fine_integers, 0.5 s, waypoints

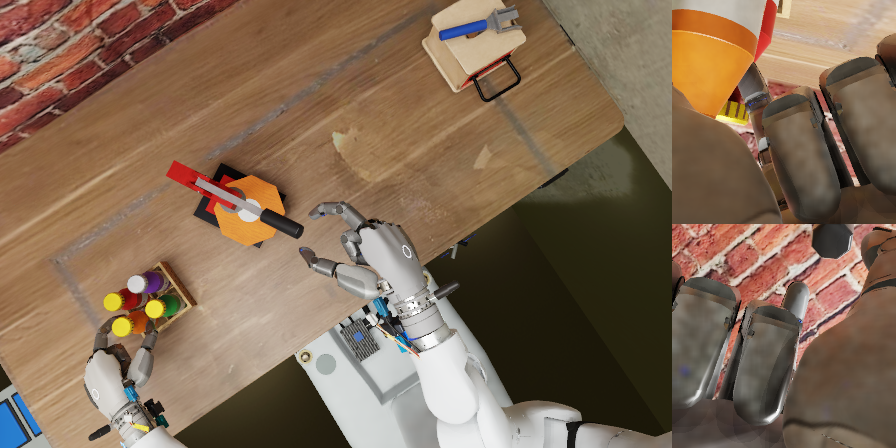R 492 -2 347, 66 61 -44, -66 75 5, 40, tips -69 -136 233, -65 -186 234, -33 -144 134, -12 -146 130, 7 -153 122. L 550 379 103, 45 -45 -77, 71 70 1, 39, tips -58 139 219, -58 191 221, -24 149 122, -4 151 119, 16 156 110. Camera 450 -7 979, 6 -5 -100, -55 -83 1
49179,-183,34656,-7000,19436,5027,4005,-6860,-13619,23297,-6510,-18640,23376,-3322,-14359,13385,-1249,-14609,13018,681,-15279,12204,54971,37935,10323,9577,22921,-3316,3940,-5759,13911,21912,-5752,19083,22055,-2436,14854,12172,-356,15076,11853,1596,15617,11009

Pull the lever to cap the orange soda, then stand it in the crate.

49202,-189,34662,-7009,19438,5014,4258,-6823,-13704,23283,-6509,-18637,23376,-3322,-14360,13384,-1248,-14607,13020,681,-15279,12203,54612,38085,9099,9565,22928,-3335,2674,-5782,13864,21921,-5769,19125,22060,-2436,14854,12172,-356,15076,11853,1596,15617,11009
